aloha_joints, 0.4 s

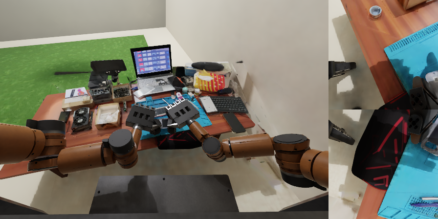R joints 137 -90 5 52 -50 -57 -73, 615 -61 31, 3 2 -100, -99 16 -2, 71, tips -93 -67 154, -122 -147 152, -92 -159 153, -37 -90 43, -19 -109 35. L joints -123 -96 -35 74 59 -73 106, 600 84 31, 3 0 -100, 88 47 3, 65, tips -92 69 153, -122 146 149, -87 154 152, -37 90 42, -18 109 35. Torso joints 62. Base. Camera 95 -1 711, 68 0 -73, -1 -100 0
[-2.140, -1.675, -0.602, 1.286, 1.029, -1.266, 1.857, 0.43, -0.092, 0.069, 0.153, -0.122, 0.146, 0.149, -0.087, 0.154, 0.152, -0.037, 0.090, 0.042, -0.018, 0.109, 0.035, 2.385, -1.564, 0.091, 0.907, -0.878, -0.989, -1.271, 0.47, -0.093, -0.067, 0.154, -0.122, -0.147, 0.152, -0.092, -0.159, 0.153, -0.037, -0.090, 0.043, -0.019, -0.109, 0.035, 0.062, 0.000, 0.000, 0.000]

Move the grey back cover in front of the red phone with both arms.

[-2.137, -1.679, -0.601, 1.278, 1.035, -1.265, 1.850, 0.42, -0.093, 0.068, 0.153, -0.122, 0.146, 0.149, -0.087, 0.154, 0.152, -0.037, 0.091, 0.042, -0.018, 0.109, 0.035, 2.383, -1.566, 0.085, 0.895, -0.883, -0.988, -1.256, 0.46, -0.092, -0.067, 0.154, -0.123, -0.148, 0.153, -0.092, -0.160, 0.153, -0.038, -0.091, 0.042, -0.019, -0.109, 0.035, 0.062, 0.000, 0.000, 0.000]
